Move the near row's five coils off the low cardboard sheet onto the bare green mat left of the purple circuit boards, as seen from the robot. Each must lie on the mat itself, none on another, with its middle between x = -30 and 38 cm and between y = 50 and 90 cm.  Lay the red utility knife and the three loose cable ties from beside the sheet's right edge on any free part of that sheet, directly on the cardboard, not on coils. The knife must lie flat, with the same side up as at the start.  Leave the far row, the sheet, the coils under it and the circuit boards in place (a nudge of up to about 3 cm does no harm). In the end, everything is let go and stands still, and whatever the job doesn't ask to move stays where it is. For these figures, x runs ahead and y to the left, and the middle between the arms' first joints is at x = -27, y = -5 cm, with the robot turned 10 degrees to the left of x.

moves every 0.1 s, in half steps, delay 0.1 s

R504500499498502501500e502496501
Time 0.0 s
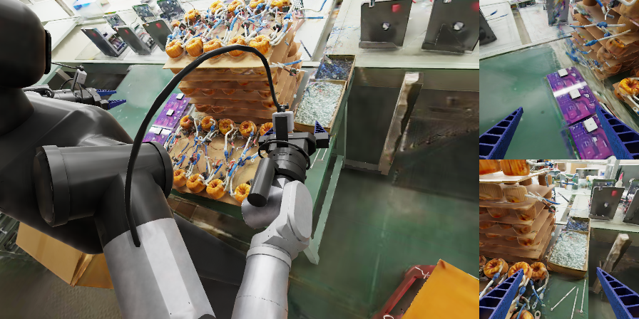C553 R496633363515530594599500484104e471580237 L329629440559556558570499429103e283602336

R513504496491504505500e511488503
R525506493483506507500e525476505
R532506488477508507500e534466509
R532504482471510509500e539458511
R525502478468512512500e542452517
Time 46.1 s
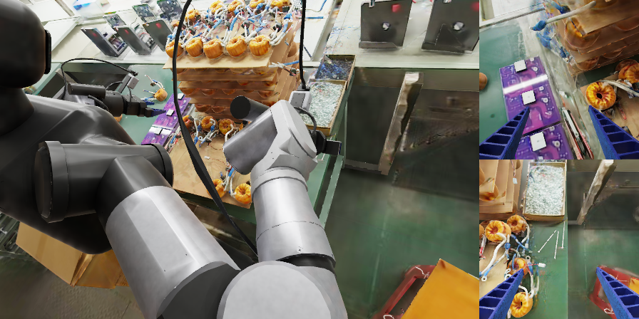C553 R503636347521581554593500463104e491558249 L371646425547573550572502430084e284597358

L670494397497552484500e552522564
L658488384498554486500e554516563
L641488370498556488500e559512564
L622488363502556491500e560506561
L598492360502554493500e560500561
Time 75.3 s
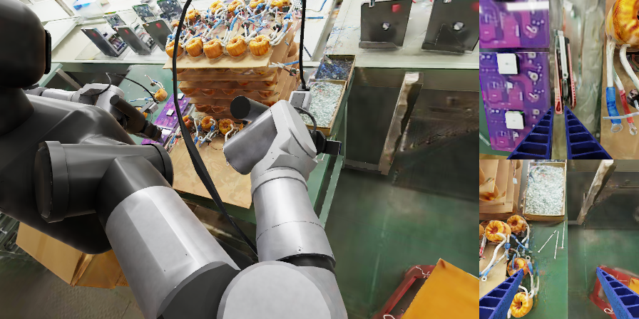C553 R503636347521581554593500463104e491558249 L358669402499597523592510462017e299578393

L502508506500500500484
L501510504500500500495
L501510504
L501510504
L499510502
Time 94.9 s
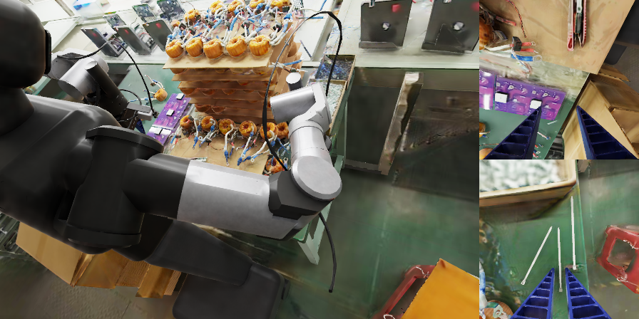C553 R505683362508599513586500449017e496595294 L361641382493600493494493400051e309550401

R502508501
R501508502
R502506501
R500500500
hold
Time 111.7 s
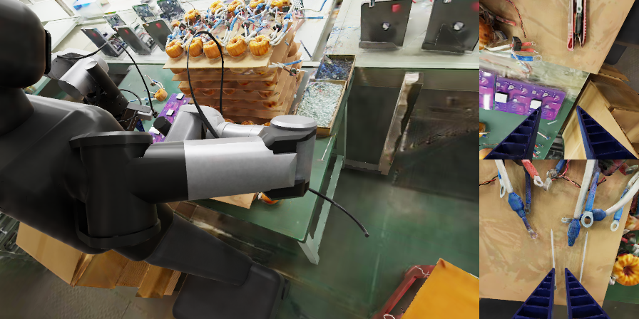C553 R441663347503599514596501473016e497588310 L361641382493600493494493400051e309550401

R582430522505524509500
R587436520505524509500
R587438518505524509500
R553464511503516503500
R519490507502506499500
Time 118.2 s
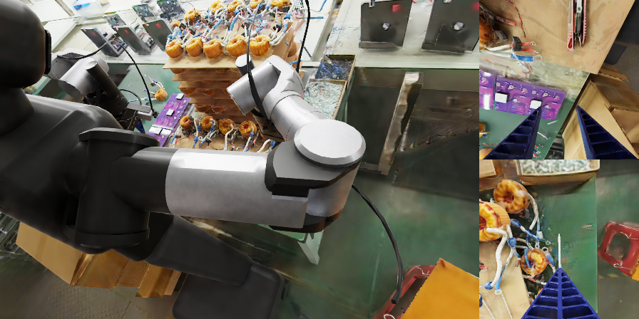C553 R487656357508599514588499453001e505574292 L361641382493600493494493400051e309550401

hold
hold
hold
R480508489496500501500e499510502
R424528462489494505500e491536511
R364542436485486506500e479566521
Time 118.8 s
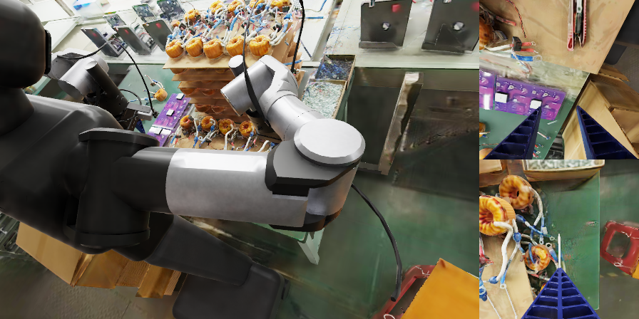C553 R481658354507599511589499454001e504577293 L361641382493600493494493400051e309550401

R340536425486484508500e470580526
R355518433490484509500e468572524
R405504455495490506500e475546516
R461500480e490520507
R490500495
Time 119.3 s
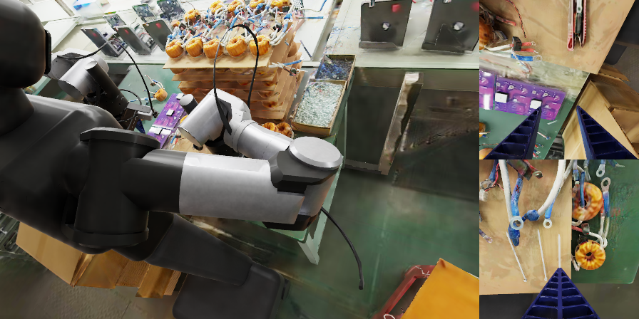C553 R453662341502600504593500462001e499590298 L361641382493600493494493400051e309550401

hold
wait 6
R500512500
R500524500
R500526500
R502522499e506490505
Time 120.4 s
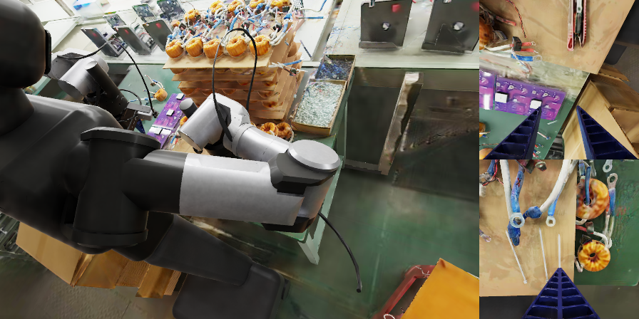C553 R452666341502600504593500463001e498592298 L361641382493600493494493400051e309550401

R502514499e509484508
R506508500
R502504501500500500516
R503502503500500500516
R503500503500500500511
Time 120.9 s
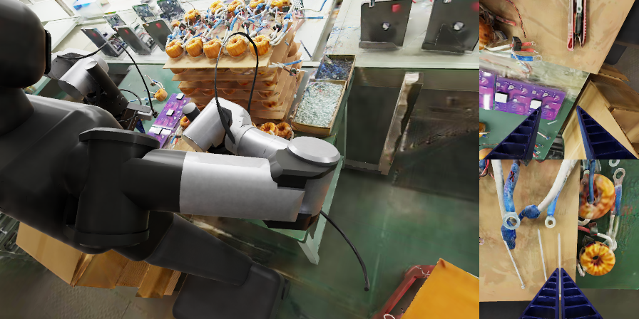C553 R452668340501600504593500463010e499590298 L361641382493600493494493400051e309550401

R502500501
hold
R503500503
R503500503
R519464492
R535428483496500501500
R551418481496498501500
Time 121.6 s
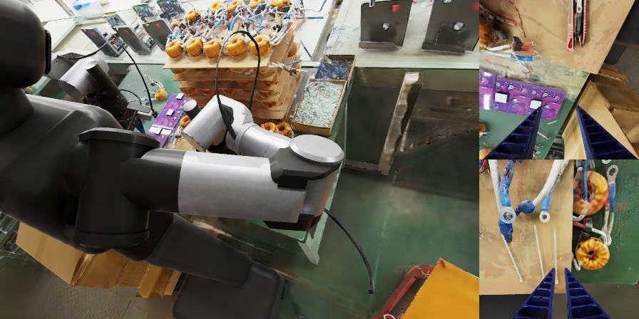C553 R454664338500600502593500463016e500586296 L361641382493600493494493400051e309550401

R558424478496498501500e533394465
R561426474496498501500e527386457
R563426475496498501500
R538456487
R515488500
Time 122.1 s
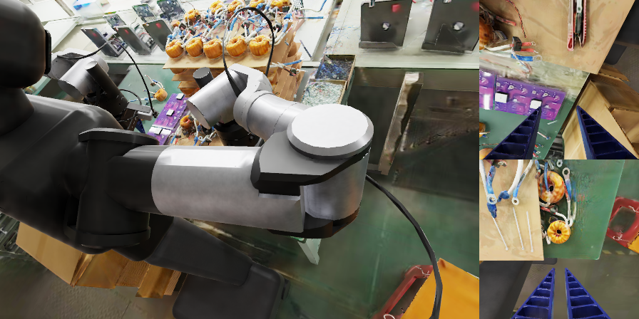C553 R467645331498600496594501465016e507562287 L361641382493600493494493400051e309550401

hold
hold
hold
hold
hold
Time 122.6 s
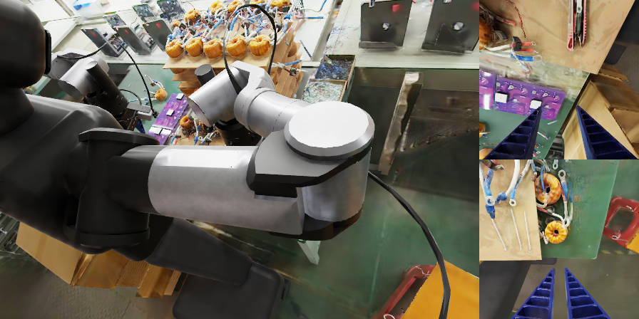C553 R468644331498600496594500465016e507560286 L361641382493600493494493400051e309550401

hold
hold
hold
hold
hold
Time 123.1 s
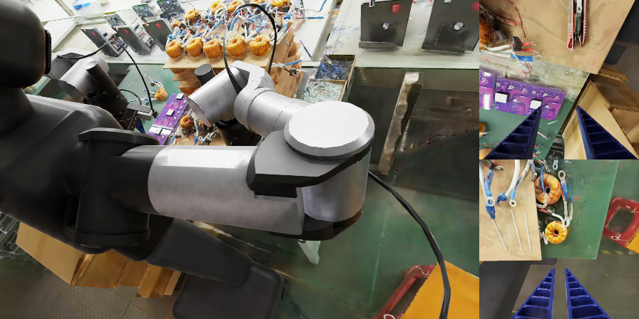C553 R468644331498600497594500465016e507560286 L361641382493600493494493400051e309550401

hold
hold
hold
hold
hold
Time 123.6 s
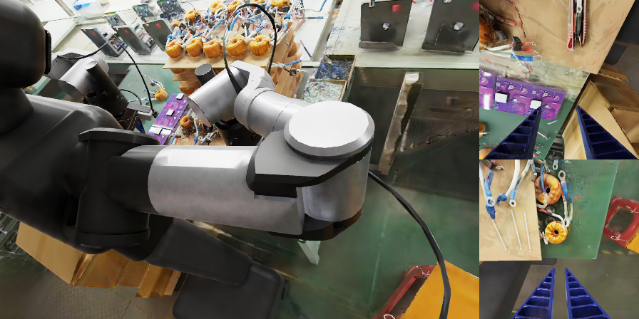C553 R468644331498600497594500465016e507560286 L361641382493600493494493400051e309550401

done
